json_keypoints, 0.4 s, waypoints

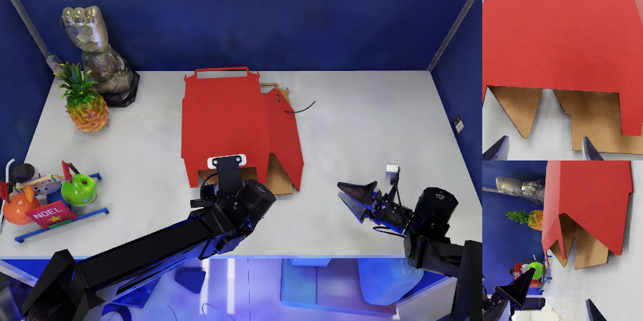R 351 -257 118, 64 74 -18, 3 -26 -97, 49. L 389 -5 116, 81 3 -58, 5 -100 2, 49. Camera 4 -4 846, 52 -4 -85, -7 -100 0
{"right": {"points": [273.6, -346.5, 139.6, 349.9, -248.3, 151.3, 351.8, -266.3, 84.3]}, "left": {"points": [291.3, -8.4, 186.3, 390.3, -39.5, 117.0, 387.2, 29.1, 115.7]}}

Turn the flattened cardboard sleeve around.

{"right": {"points": [272.2, -345.7, 138.7, 345.9, -245.6, 152.4, 348.1, -262.7, 84.0]}, "left": {"points": [292.1, -51.6, 170.0, 391.3, -83.7, 101.3, 389.4, -14.5, 101.1]}}
